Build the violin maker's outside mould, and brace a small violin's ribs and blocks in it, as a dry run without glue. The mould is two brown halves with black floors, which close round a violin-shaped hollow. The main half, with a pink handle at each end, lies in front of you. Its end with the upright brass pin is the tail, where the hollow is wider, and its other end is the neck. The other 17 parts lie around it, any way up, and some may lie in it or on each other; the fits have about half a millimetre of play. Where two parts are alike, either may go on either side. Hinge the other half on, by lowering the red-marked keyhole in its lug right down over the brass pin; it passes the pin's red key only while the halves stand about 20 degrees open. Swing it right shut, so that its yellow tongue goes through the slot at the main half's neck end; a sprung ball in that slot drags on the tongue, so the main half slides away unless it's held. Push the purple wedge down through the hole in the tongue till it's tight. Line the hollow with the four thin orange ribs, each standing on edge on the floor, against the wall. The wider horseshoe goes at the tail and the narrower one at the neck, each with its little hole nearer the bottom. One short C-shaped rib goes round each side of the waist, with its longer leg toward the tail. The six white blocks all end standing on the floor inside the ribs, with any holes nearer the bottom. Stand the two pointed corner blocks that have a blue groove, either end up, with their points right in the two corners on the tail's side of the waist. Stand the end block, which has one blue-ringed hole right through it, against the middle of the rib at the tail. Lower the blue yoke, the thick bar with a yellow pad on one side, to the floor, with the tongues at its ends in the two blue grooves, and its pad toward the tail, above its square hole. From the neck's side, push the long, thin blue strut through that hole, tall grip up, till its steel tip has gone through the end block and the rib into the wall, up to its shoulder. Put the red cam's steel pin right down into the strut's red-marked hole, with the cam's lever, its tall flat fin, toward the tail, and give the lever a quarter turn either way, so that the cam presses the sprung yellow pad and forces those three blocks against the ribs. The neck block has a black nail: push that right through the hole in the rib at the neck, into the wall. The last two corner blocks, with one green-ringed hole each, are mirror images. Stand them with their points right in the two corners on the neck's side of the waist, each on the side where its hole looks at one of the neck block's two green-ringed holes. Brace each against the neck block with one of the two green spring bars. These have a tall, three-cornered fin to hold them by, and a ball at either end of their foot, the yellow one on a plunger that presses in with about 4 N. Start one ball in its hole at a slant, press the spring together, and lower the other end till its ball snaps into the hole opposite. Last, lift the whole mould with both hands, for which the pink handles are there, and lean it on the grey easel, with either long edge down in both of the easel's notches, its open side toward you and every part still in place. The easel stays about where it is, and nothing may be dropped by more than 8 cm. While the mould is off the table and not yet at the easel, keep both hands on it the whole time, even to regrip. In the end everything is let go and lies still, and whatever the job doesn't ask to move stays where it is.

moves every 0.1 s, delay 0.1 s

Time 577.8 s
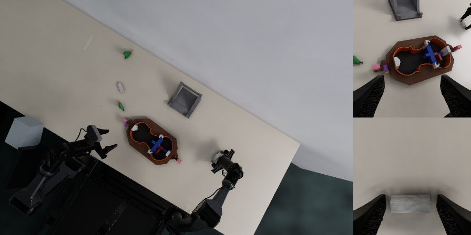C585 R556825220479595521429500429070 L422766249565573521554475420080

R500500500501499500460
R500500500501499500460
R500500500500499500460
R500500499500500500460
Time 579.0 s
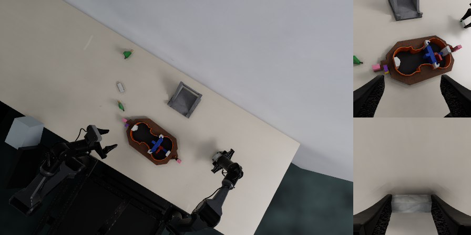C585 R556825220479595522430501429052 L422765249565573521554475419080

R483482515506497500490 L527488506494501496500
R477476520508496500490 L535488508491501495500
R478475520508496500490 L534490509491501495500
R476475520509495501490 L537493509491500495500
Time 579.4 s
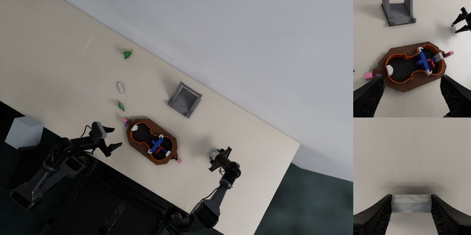C585 R551821224477594526432503426052 L430762251568571515551468420080

R474474520510495501490 L540496508491500496500
R471472521511494501490 L543495508491500496500
R478478516508496500490 L532497506493500497500
R477477516508496500490 L532499505493500497460
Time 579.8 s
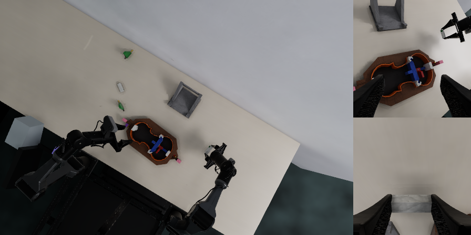C585 R543814230473591533436509423052 L443760254571570508549459423080

R475476516509496501490 L536502503492500497460
R471473517510495501490 L542503503491500497466
R477477514509496501490 L532503502493500498485
R476477513509496501490 L532505501493499498495
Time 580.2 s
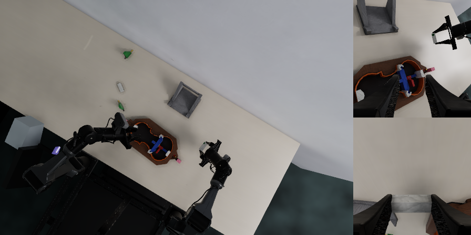C585 R535808235470587539440515421052 L455761255573568502547451427035

R473475513509496501490 L535507499493500498500
R469472515510495501490 L542509498492500498500
R476477512508496501490 L532507499493500498500
R474476511509496501490 L530508497493499499500
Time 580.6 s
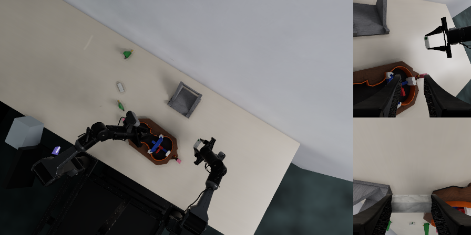C585 R526802240467583545444521420052 L467763254575566497546445431033

R471474510510496502490 L532510496493499499500
R467470511511495502490 L537512494493499499500
R475477509509496501490 L526510496495499499500
R475477508509496501490 L519508497496500499500
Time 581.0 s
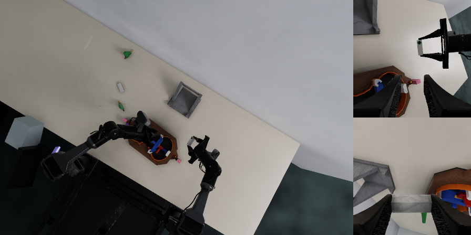C585 R517795243462578551447527420052 L478767253575565492546439435033

R472475507509496502490 L517507497497500499500
R467470508511495502490 L519508496497500499500
R475476506508496502490 L513506497
R476478505508497502490 L507504498
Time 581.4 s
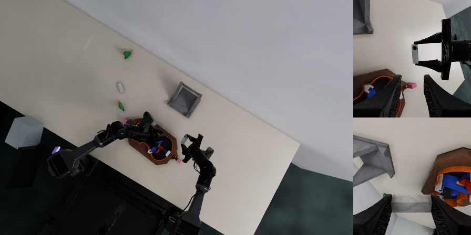C585 R508789245458572555450532420052 L484769252576564490545437438033

R478480503507497502490 L502501500
R478479503508498501490
R480480503507498501490
R484483502506498501490
